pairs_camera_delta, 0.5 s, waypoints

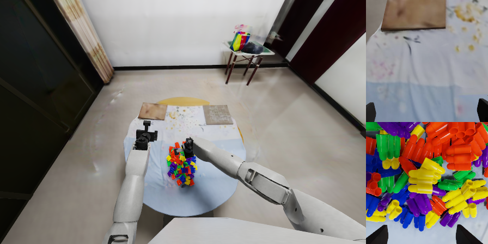R 24 252 936, -16 57 81, -26 -81 52, 60. L -246 71 840, -10 -26 96, 99 10 13, 89. Base. Camera 1066, 0 -60 -80

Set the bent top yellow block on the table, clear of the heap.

R: position x=-1 y=+10 z=+22 rotation rx=-0.2 ry=+0.6 rz=+0.0 grip=+1 | L: position x=+0 y=+0 z=+0 grip=-1
